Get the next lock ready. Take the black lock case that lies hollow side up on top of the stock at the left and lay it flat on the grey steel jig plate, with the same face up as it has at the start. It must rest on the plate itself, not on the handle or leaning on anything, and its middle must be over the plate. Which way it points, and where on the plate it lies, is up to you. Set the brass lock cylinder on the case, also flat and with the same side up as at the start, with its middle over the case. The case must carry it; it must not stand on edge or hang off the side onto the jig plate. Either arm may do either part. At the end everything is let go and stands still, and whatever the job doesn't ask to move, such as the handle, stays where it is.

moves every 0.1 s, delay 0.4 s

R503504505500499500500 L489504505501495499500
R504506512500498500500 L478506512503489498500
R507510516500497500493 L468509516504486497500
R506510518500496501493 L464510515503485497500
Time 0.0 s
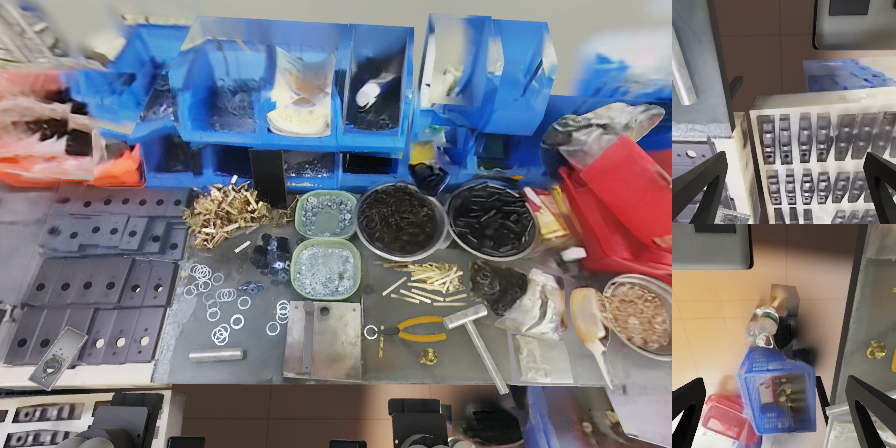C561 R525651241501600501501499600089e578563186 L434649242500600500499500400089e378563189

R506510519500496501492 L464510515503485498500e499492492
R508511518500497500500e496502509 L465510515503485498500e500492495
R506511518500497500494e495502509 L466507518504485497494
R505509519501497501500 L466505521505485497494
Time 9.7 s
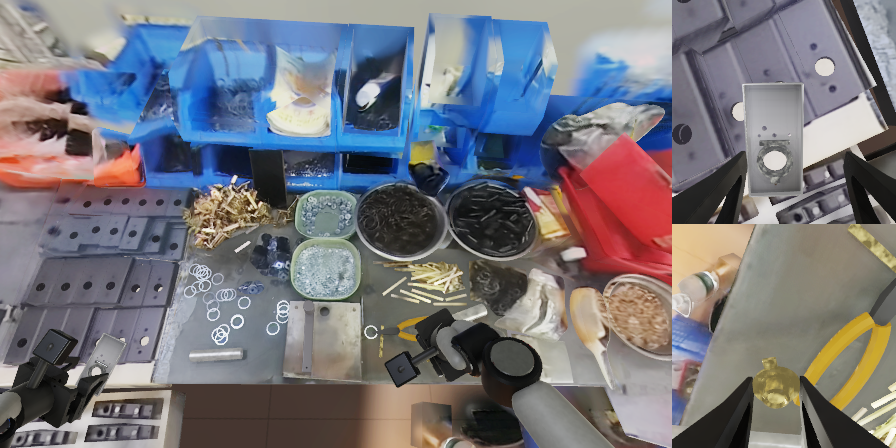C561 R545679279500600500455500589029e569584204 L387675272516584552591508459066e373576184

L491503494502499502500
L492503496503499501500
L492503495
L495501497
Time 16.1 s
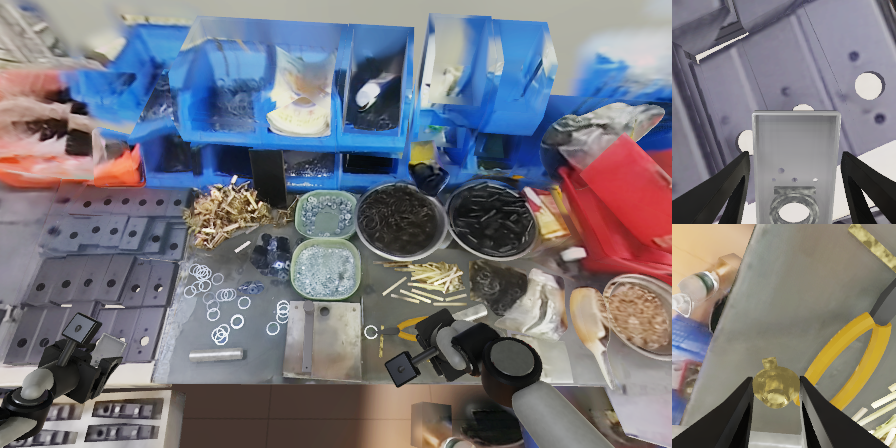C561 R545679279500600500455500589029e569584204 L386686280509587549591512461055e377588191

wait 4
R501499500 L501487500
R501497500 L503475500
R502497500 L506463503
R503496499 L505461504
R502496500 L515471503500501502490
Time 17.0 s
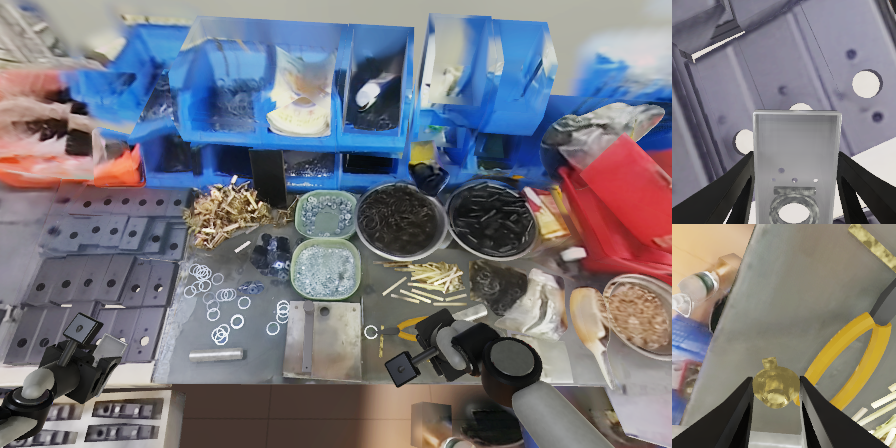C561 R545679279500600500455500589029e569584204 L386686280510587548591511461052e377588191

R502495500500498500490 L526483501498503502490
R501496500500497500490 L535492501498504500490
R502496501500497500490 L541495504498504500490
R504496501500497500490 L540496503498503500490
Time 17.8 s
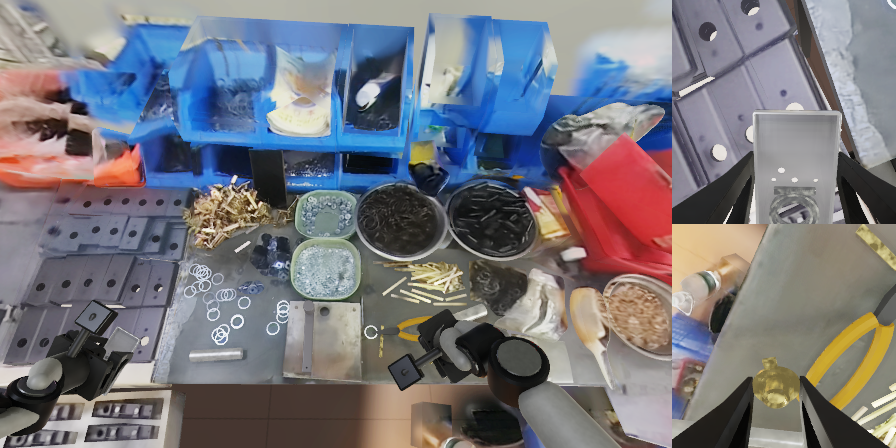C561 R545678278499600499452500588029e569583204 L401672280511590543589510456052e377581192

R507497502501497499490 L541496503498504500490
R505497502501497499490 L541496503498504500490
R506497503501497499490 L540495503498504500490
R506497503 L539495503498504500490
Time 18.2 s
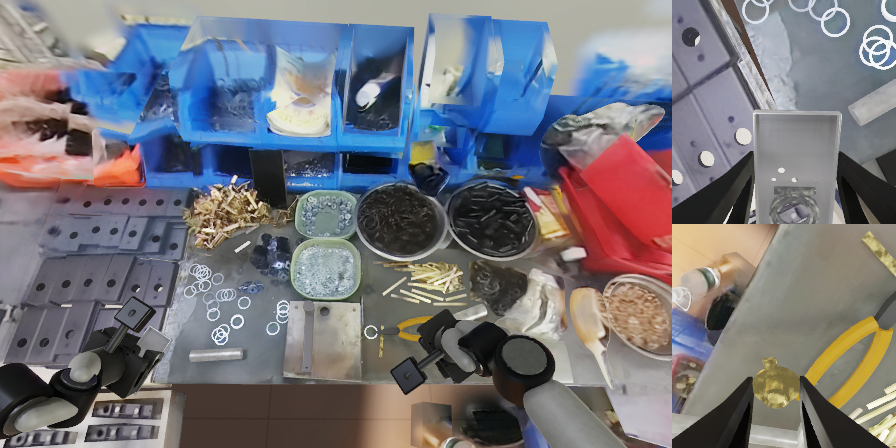C561 R546677278499600499447500585029e569582204 L416671280512592538587508452052e381585197

R505498502 L538496503498503500490
R503498502 L538497502498503500490
R503498502 L539497502498504500490
R502499503 L538497502498504500490
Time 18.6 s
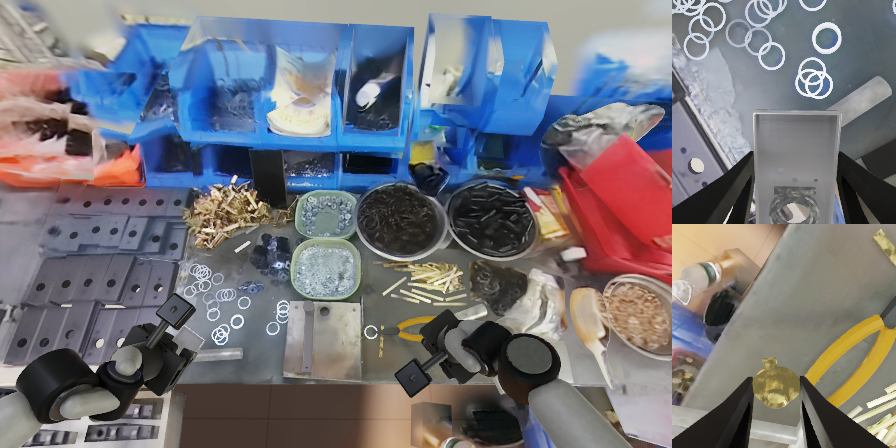C561 R547677278499600499444501583029e569582204 L432670280515593534584506447051e386590203

R502499502 L538496503498504500490
R502499502 L538496502498504501490
R501499502 L539496502498504501490
L538494503499503501490e536442532
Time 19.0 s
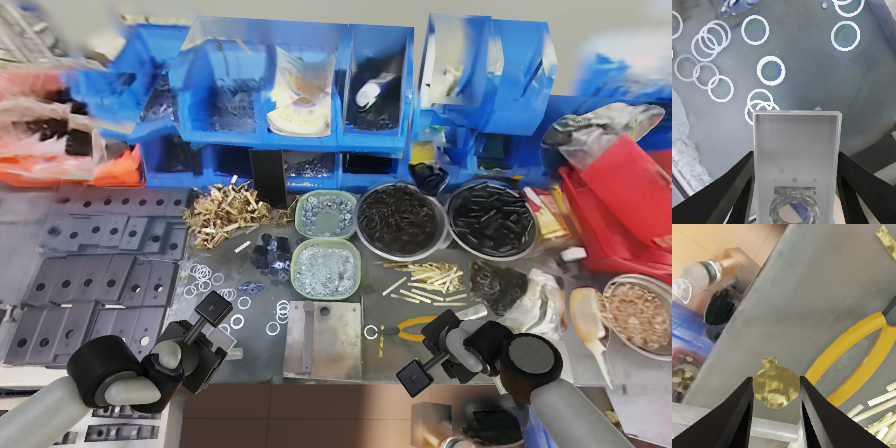C561 R548677278500600499443501582029e570582204 L446670280516594529582504443051e393594209

L538489508500502501490e539446529
L535482516502503502490e536470521
L541483515502503499490
L542496502498504499490
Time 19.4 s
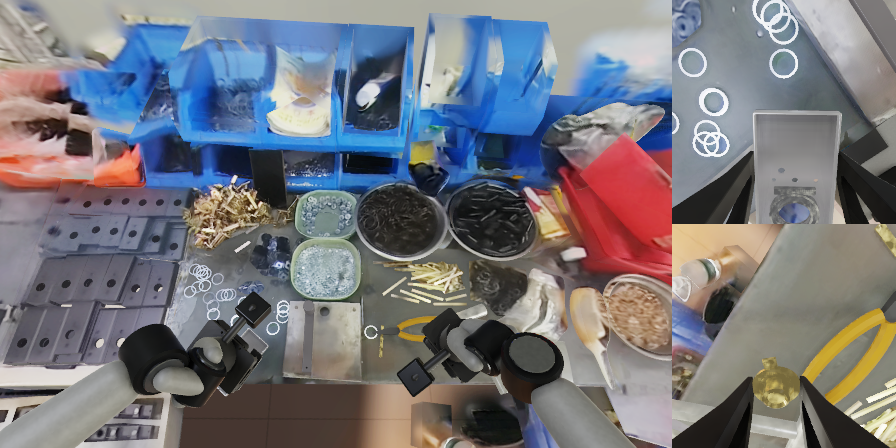C561 R548677278500600499443500582029e570582204 L461672278518596521578499438051e402592216

L540501498496504500490
L538501503498503500490e537496510
L540502505e540495509
L540503507
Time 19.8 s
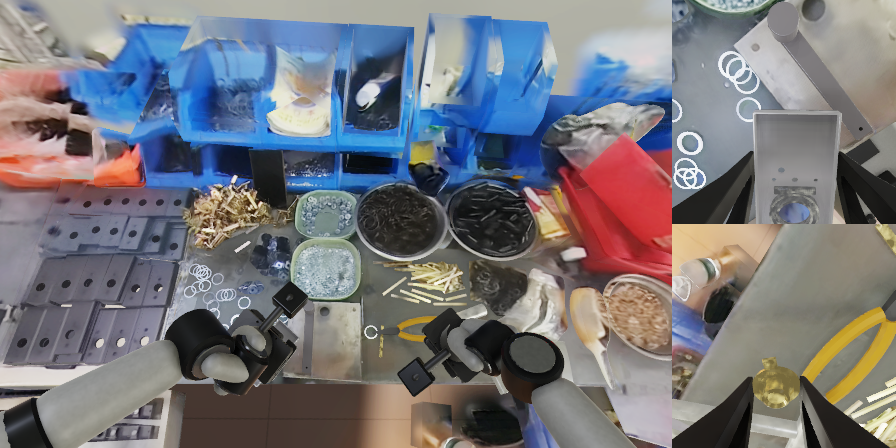C561 R548677278500600500443500582029e570582204 L475668281517596521576500435051e416581225

L540504509
L527502504
L522505501e527498500
L520506504e531496499
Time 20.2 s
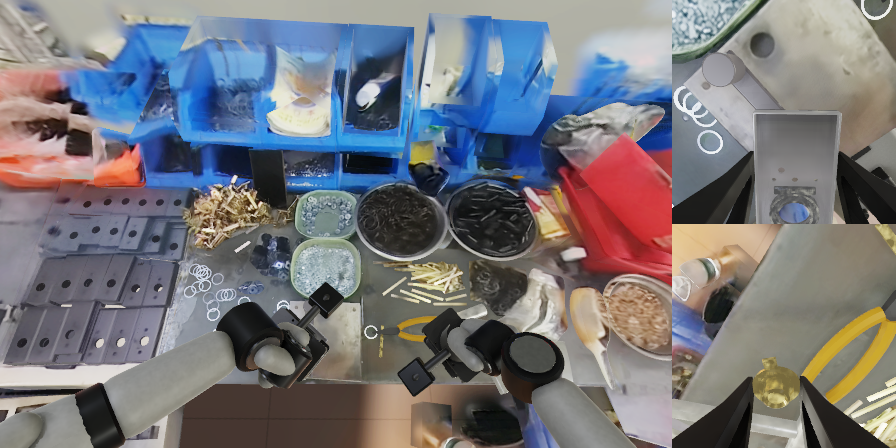C561 R548677278500600500443500582029e570582204 L487671282515597517575500434051e430581228

L521504506
L522499503
L518502501
L511506501
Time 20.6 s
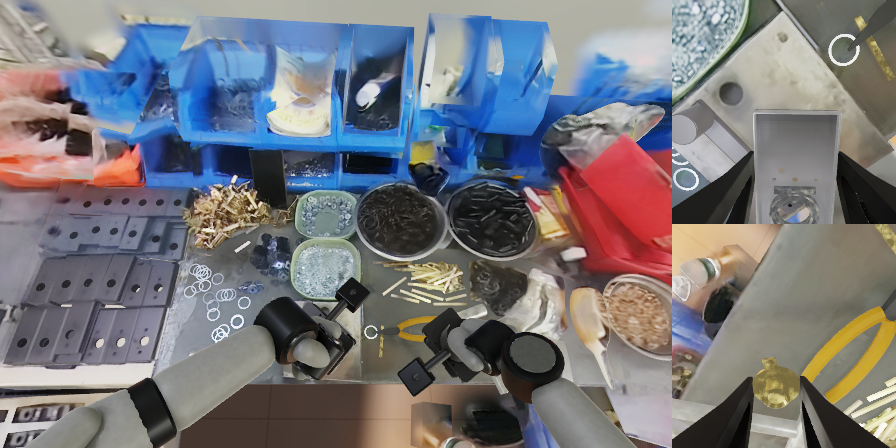C561 R548677278500600500443500582029e570582204 L496674285516597517575500434051e442582229

L510505501
L512503501e518497497
L510502501e518497496
L509501500
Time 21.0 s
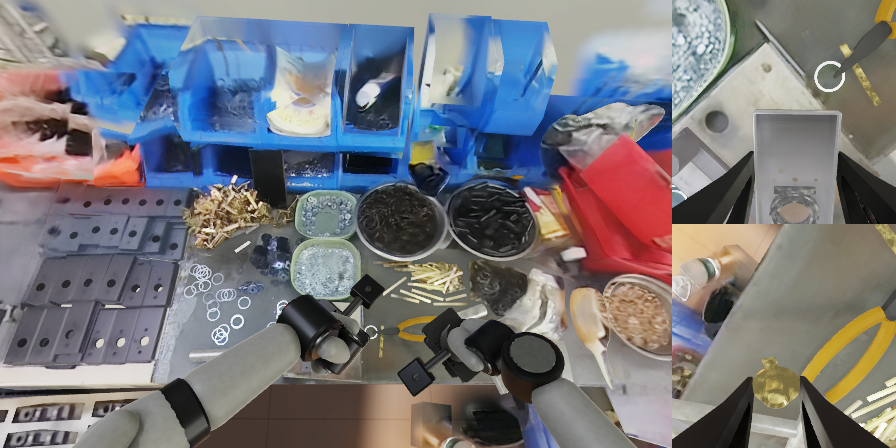C561 R548677278500600500443500582029e570582204 L502675287516597518574500433051e451582228

L510499502
L509500502
L508501501
L506501499
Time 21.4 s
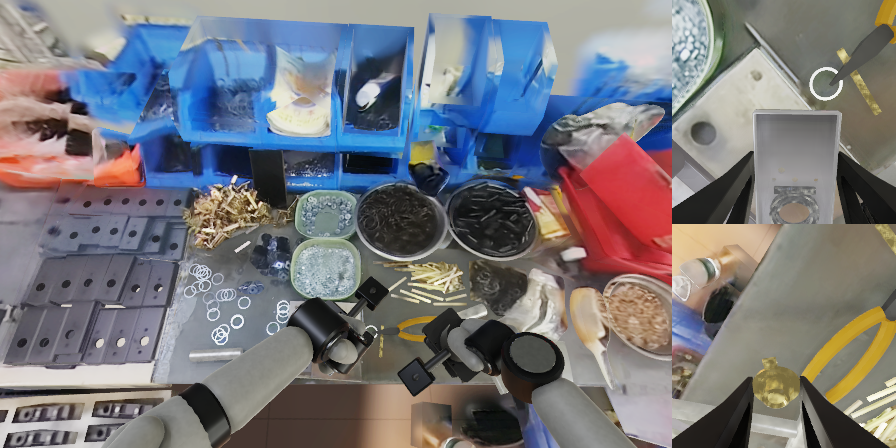C561 R548677278500600500443500582029e570582204 L505677287516597517575500433051e456582227

L504500499
L503499500
L502500500
L503499500
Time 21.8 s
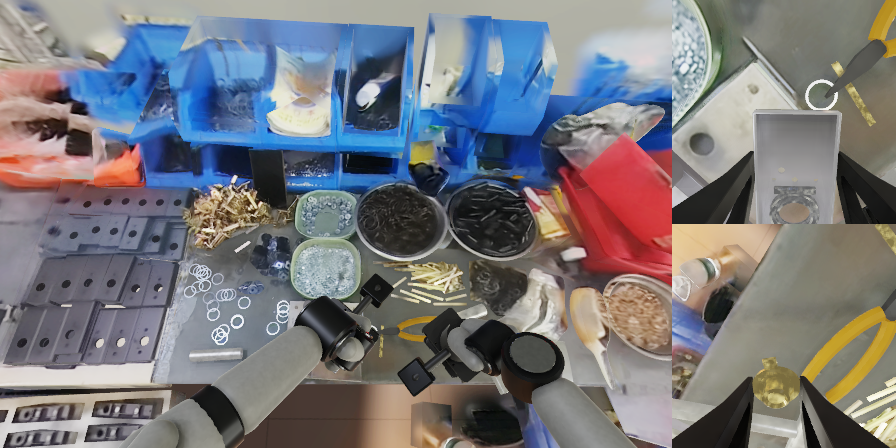C561 R548677278500600500443500582029e570582204 L507677288516597518574500433051e460582226

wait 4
L502503500
L504506500
L505508499
L504508498
L503507498
L501507499
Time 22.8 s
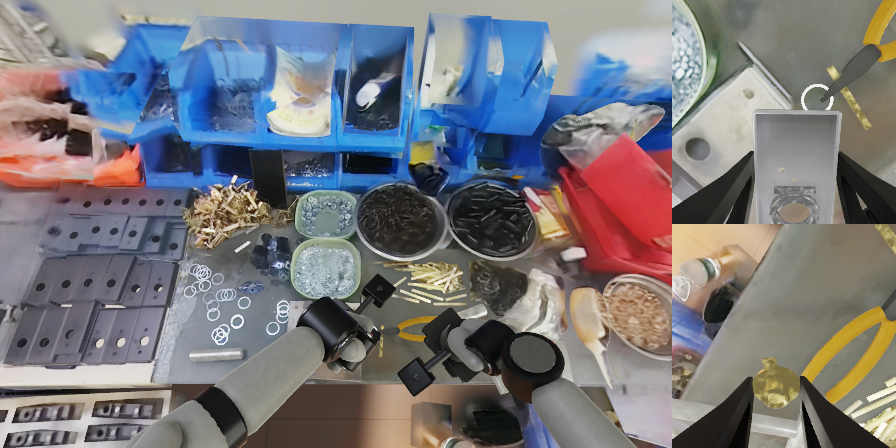C561 R548677278500600500443500582029e570582204 L508678288517597518574500433051e461582226

L500505499
L501503499
L501501499499500500521
L500500500499500500521e496503503
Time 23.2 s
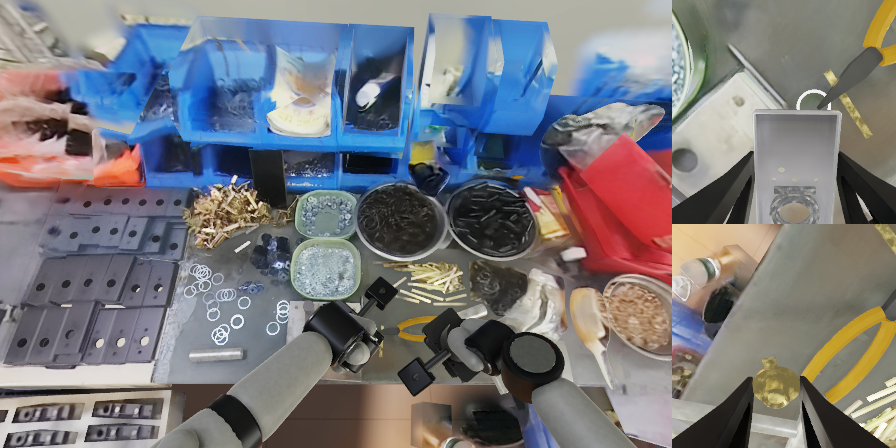C561 R548677278500600500443500582029e570582204 L509680288517597518574500433051e465583224

L500500499500500501516e493504503
L498502498
L493503501
L494501502
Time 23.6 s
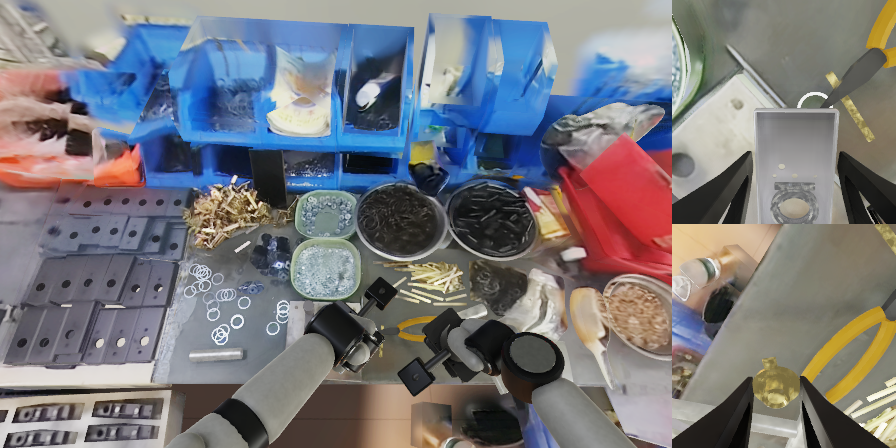C561 R548677278500600500443500582029e570582204 L510681288518597518574499433062e467583224

L495501501
L502494499
L503487499
L496477499
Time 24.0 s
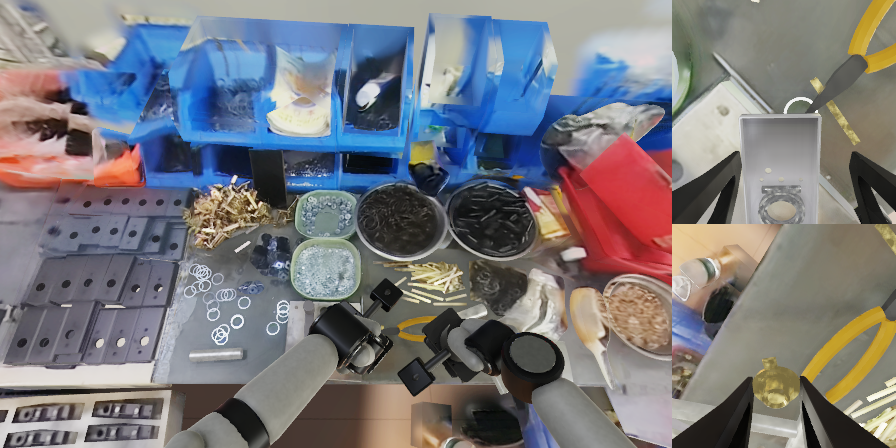C561 R548677278500600500443500582029e570582204 L511681288518597518574499432071e466583224

L489471498
L475475497501502501500
L465480497500504502500
L459487497500504503500
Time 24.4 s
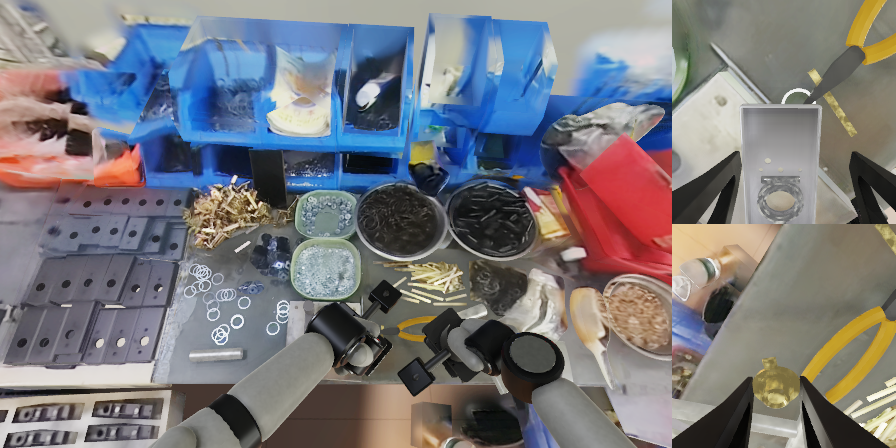C561 R548677278500600500443500582029e570582204 L511679286518597516574497433071e462583225

L460489497501504502500
L463491495500505501500
L463491496500505501500e472476496
L464490496501506500500e474475494
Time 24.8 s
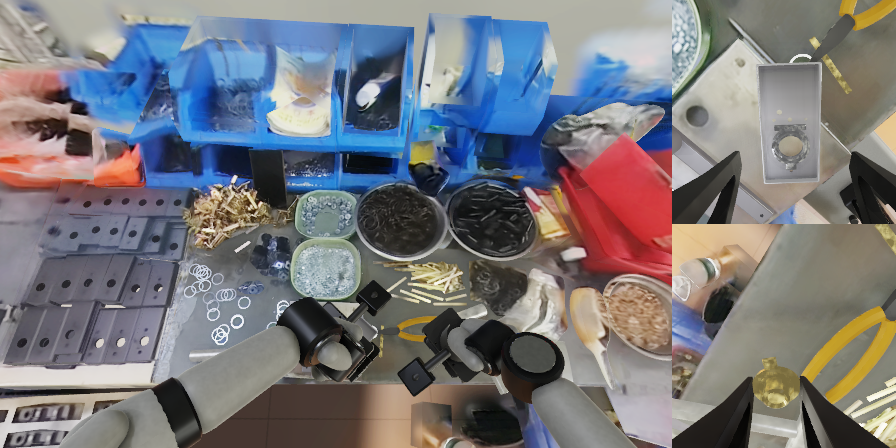C561 R548677278500600500443500582029e570582204 L503670283518597514571497429071e446579229

L466488495501506500500
R487500500 L467488496500505500500
R474499500 L464490495500506501500
R464498500 L465490494500506501500
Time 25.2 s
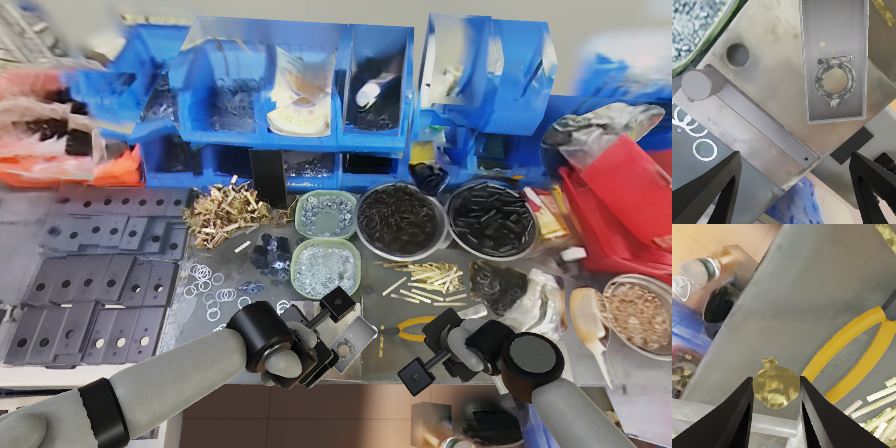C561 R548677278500600500443500582029e570582204 L487668280516598513565499424071e433572228

R455499498 L466490494500506500500
R458500498 L466490495501506500500
R460500497 L465490495500506501500
R459499496 L466490494500506500500
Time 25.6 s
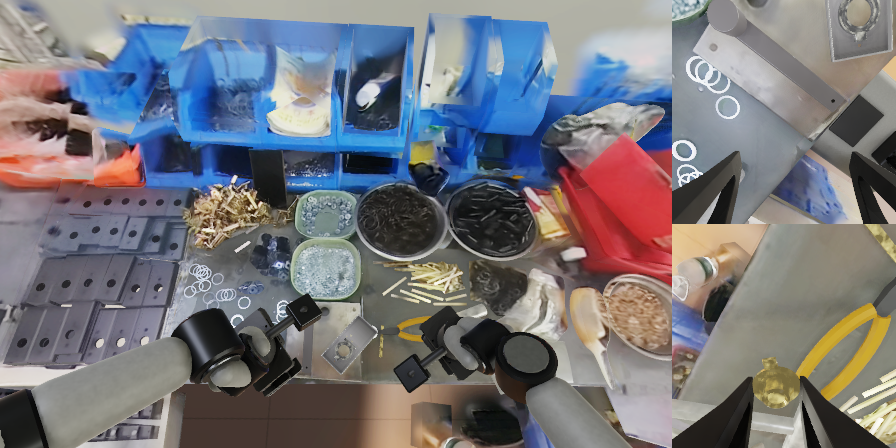C561 R545676280501600501445500584029e569582204 L473665277517598510559499419071e423564225

R458499497 L467489494501506500500
R459499497 L468491493500505501500
R460499497 L471491495500505501500
R474500496 L485493498500504499500e488495491
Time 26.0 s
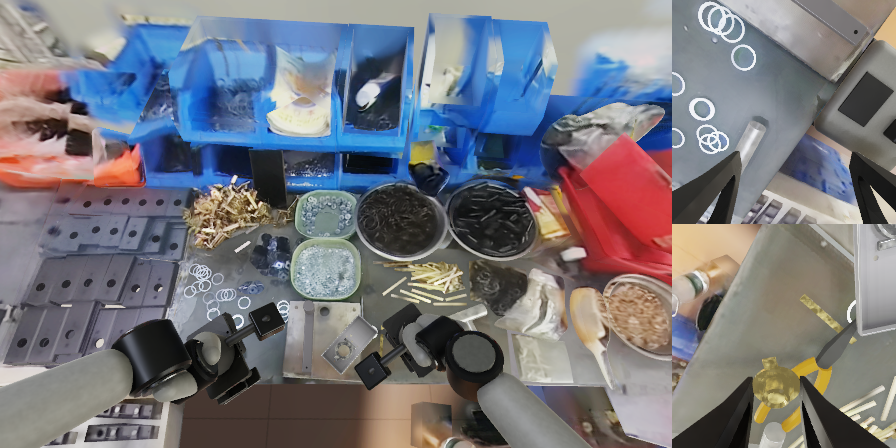C561 R530676280501600501445499583029e565584208 L459663274516598508552498415071e414557220

R478501497 L496496500e492500496
R479502497 L504498500
R479503496 L504500497
R482503495 L504499499
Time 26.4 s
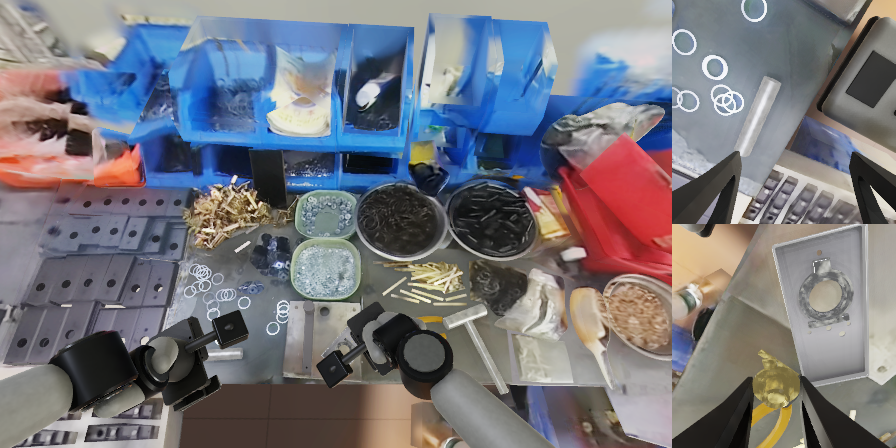C561 R515675281499600501445499583029e561586211 L446660271516599507546499411071e408552215

R489506496 L503499499
R491508496 L503499500
R492509495
R495510494
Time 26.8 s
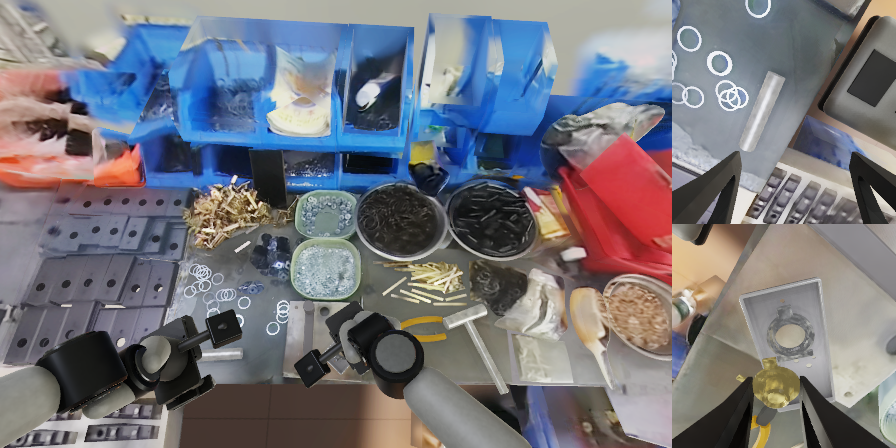C561 R507675281499600501444498583029e557588213 L445659272517598507546499411071e406552214

R496509494
R496508495
R496508494
R496509494
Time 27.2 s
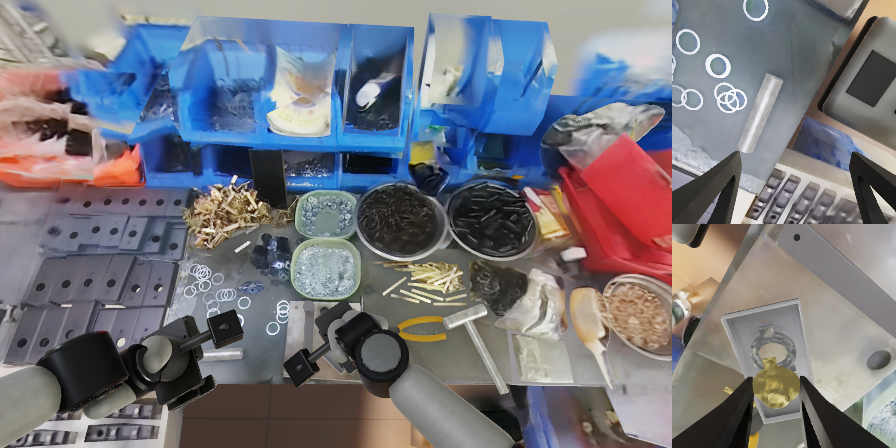C561 R503676282499600502443498582029e555589215 L446659272517598507545498411071e406552214

R497507495
R498506495
R500505495
R500505495
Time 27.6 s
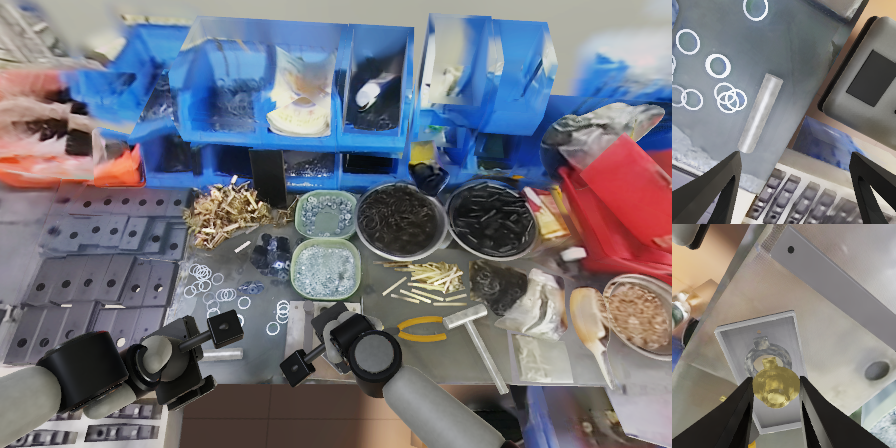C561 R502677282499600502444498582029e554591215 L446659271517598507545498411071e406552214

R501505495
R501505495
R501503496
R500502498
R500500499
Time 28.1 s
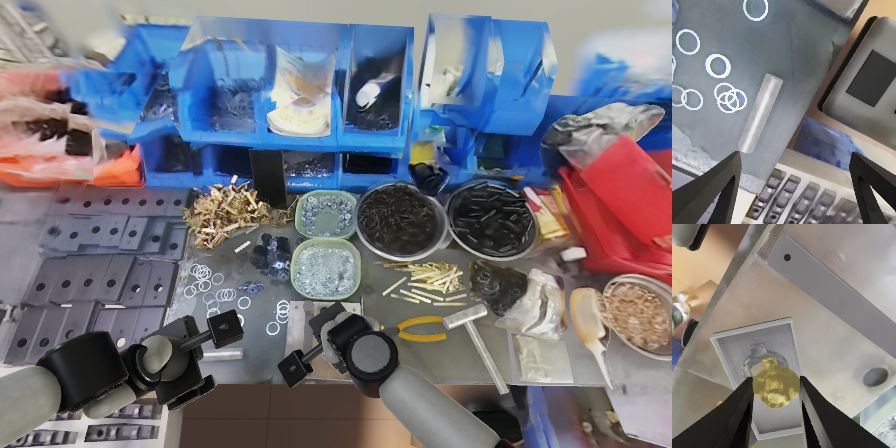C561 R501678282499600502443498582029e553591216 L446659272517598507545498411071e406552214

hold
hold
hold
hold
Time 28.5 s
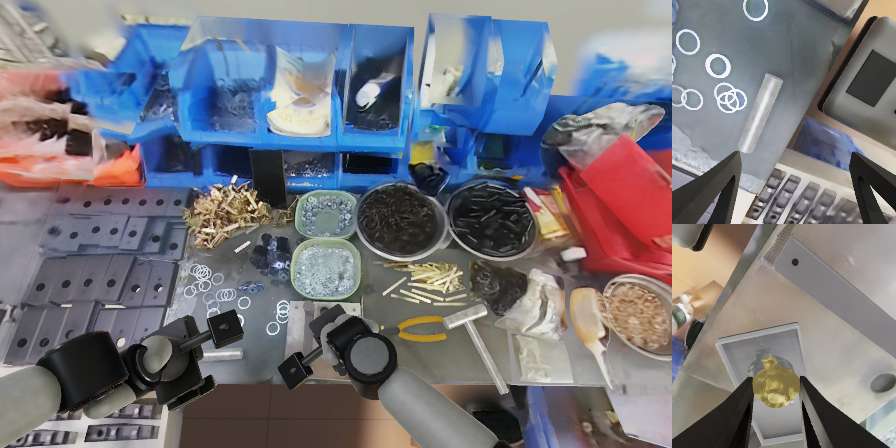C561 R501679281500600501444500583029e553592215 L446659272517598507545498411071e406552214

R501501498
R503501497
R503503497
R502504499
R498502500500500501519
R498501500500500501519
R498499501501500501515
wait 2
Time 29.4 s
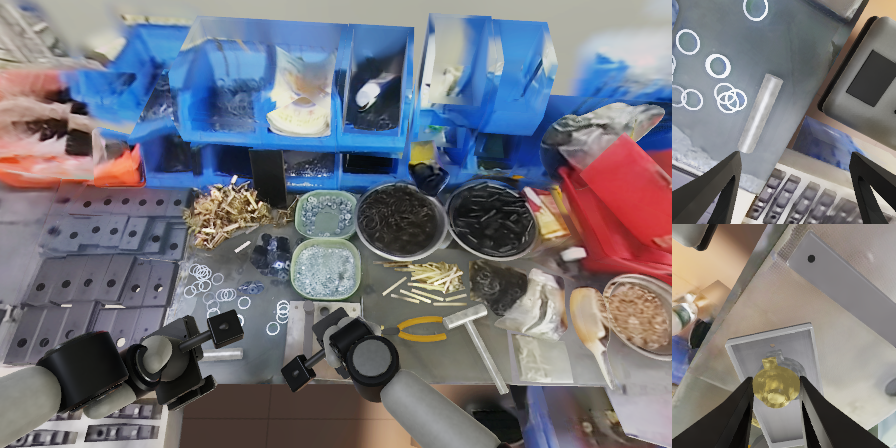C561 R502680280501600499444501583030e554592215 L446659272517598507545498411071e406552214

hold
hold
R499490501
R500480500
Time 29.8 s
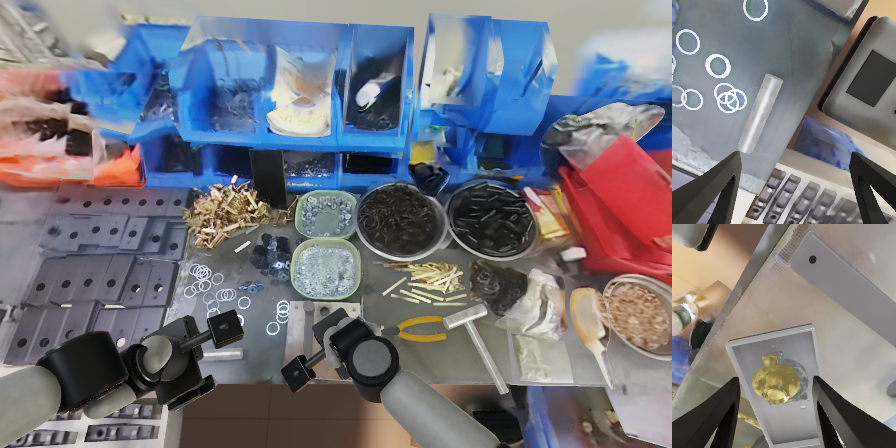C561 R502680280501600499444501583046e554592215 L446659272517598507545498411071e406552214

R503471499
R507468498
R513471495
R517474492
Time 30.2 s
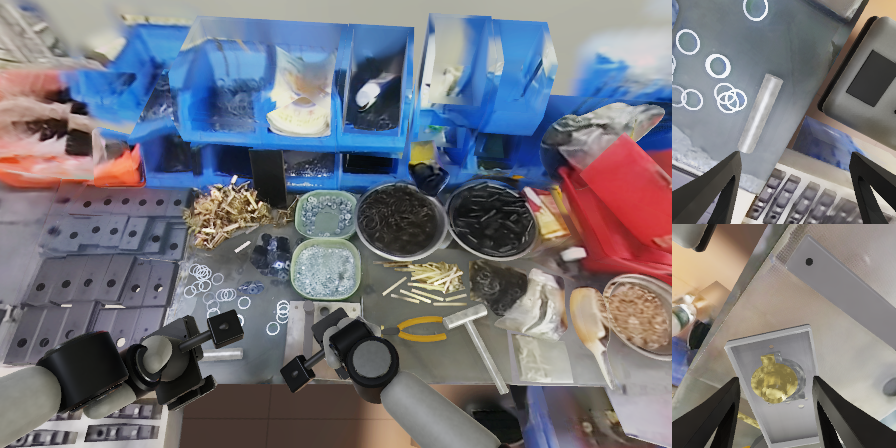C561 R502679280500600500444500583046e554591215 L446659271517598507545498411071e406552214

R520476490
R520476489
R519477490
R518479491
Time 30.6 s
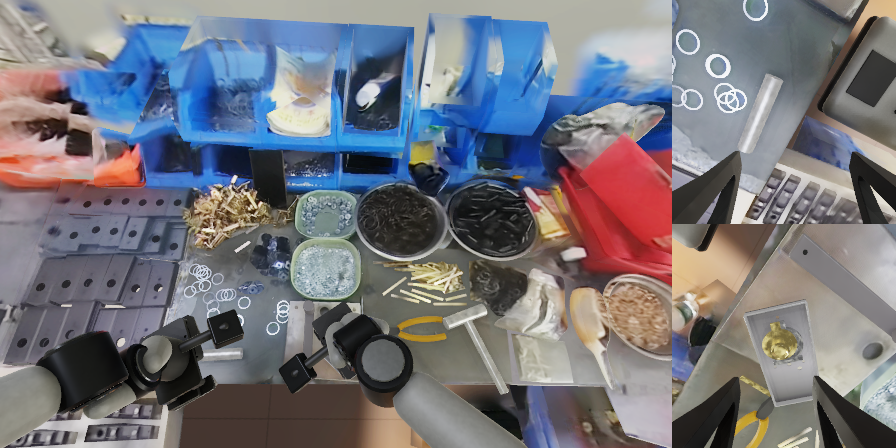C561 R504668279499600501444499583046e559584213 L446659271517598507545498411071e406552214

R511488494
R503495496
R499499496
R498499496
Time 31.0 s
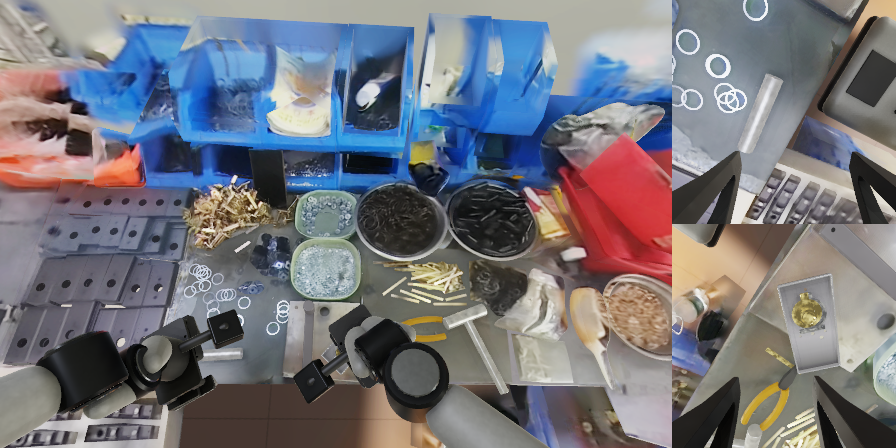C561 R511659275499600501445499583046e565577208 L446659271517598507545498411071e406552214

R498499496
R498498497
R499498498
hold
